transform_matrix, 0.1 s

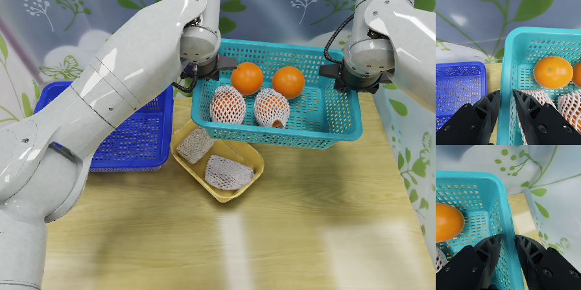R 514 -363 233, 30 -27 -91, -37 -92 15, 24. L 581 -36 233, 37 -4 -93, -14 -99 -2, 20. Camera 92 -27 772, 50 -5 -86, -10 -100 0
right matrix: 0.876 -0.374 0.303 0.514 -0.297 -0.916 -0.270 -0.363 0.379 0.147 -0.914 0.233; gripper: 0.024
left matrix: 0.918 -0.141 0.371 0.581 -0.138 -0.990 -0.035 -0.036 0.372 -0.019 -0.928 0.233; gripper: 0.020

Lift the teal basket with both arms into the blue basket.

right matrix: 0.869 -0.378 0.318 0.516 -0.299 -0.915 -0.271 -0.343 0.393 0.140 -0.909 0.243; gripper: 0.000
left matrix: 0.914 -0.146 0.379 0.584 -0.145 -0.989 -0.032 -0.018 0.380 -0.025 -0.925 0.238; gripper: 0.000
